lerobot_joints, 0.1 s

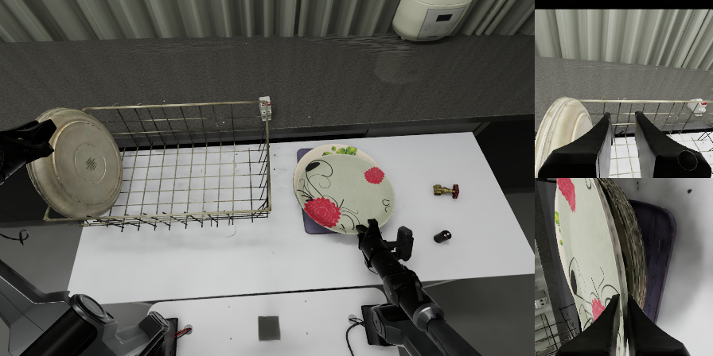R joints 5 54 -4 -6 -8 98, 235 -276 83, 79 5 -62, -62 -5 -79, 4. L joints 46 85 -97 -59 69 52, 373 427 431, 92 -19 -33, -16 -98 13, 23. Camera 4 5 865, 47 -3 -88, -6 -100 0
{"right_j1.pos": 4.6, "right_j2.pos": 54.5, "right_j3.pos": -3.8, "right_j4.pos": -6.0, "right_j5.pos": -7.9, "right_j6.pos": 97.6, "right_grip.pos": 4, "left_j1.pos": 45.5, "left_j2.pos": 85.2, "left_j3.pos": -97.5, "left_j4.pos": -59.2, "left_j5.pos": 68.8, "left_j6.pos": 51.6, "left_grip.pos": 23}

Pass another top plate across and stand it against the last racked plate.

{"right_j1.pos": 4.7, "right_j2.pos": 52.1, "right_j3.pos": -9.3, "right_j4.pos": -4.7, "right_j5.pos": -4.4, "right_j6.pos": 99.2, "right_grip.pos": 0, "left_j1.pos": 40.6, "left_j2.pos": 81.2, "left_j3.pos": -94.0, "left_j4.pos": -54.7, "left_j5.pos": 64.3, "left_j6.pos": 55.5, "left_grip.pos": 24}
